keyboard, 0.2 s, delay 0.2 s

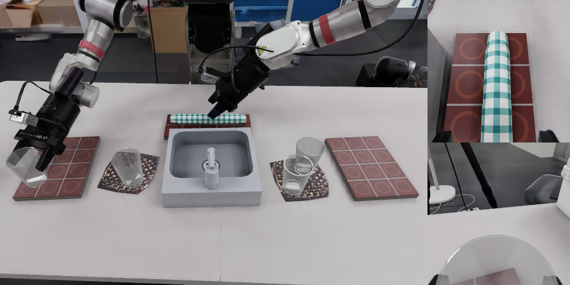R -458 523 466, -23 26 -94, -97 -1 24, 66. L -1 522 694, -67 74 -1, -1 0 100, 63. Camera 600, 0 69 72, 100 0 0

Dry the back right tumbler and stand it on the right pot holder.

R> x41 L> a3 f7 s1 l8 x1
